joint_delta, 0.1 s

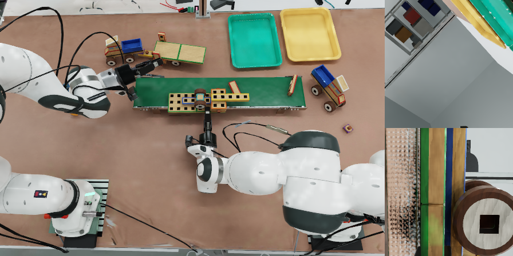R joints 87 50 -10 -113 -95 98 73, 371 -22 83, 100 0 0, 0 -1 100, 17. L joints -2 14 -15 -141 -129 107 -61, 513 171 250, 42 -91 0, 64 29 -71, 43. Camera -22 4 1024, 31 4 -95, 1 -100 -4

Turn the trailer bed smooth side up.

R498490500493500509497483 L500500500500500500500501
